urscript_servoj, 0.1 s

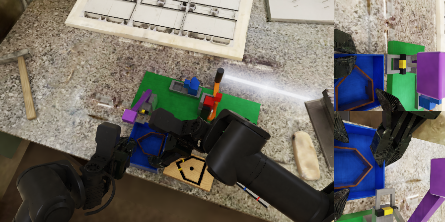R joints -52 -16 70 -98 -22 56 35, 391 153 38, 0 61 -79, 100 0 0, 81. L joints 20 23 2 -141 51 65 37, 384 224 37, 70 -1 -72, -2 -100 0, 3. Camera 168 42 796, 41 12 -90, 27 -96 0
servoj([-0.9021, -0.2786, 1.2209, -1.7057, -0.3847, 0.9741, 0.6096]) # right
rq_move(35) # right
servoj([0.3558, 0.3942, 0.0396, -2.4556, 0.8900, 1.1276, 0.6542]) # left
rq_move(247) # left

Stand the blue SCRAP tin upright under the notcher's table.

servoj([-0.9167, -0.2850, 1.2319, -1.7029, -0.3947, 0.9696, 0.5989]) # right
rq_move(36) # right
rq_move(255) # left
